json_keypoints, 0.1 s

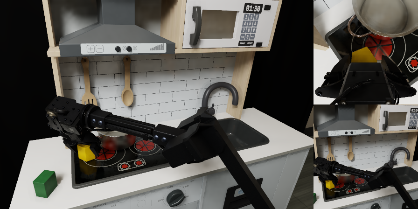R 375 270 102, 36 -29 -88, -60 -80 2, 55. Camera -94 294 419, 84 -38 -40, -40 -92 4
{"arm": {"points": [331.5, 304.7, 207.8, 397.8, 299.7, 101.1, 352.5, 239.8, 102.2]}}

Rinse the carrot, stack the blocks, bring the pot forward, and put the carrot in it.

{"arm": {"points": [335.2, 300.5, 202.0, 394.2, 286.1, 95.6, 364.6, 247.0, 95.8]}}
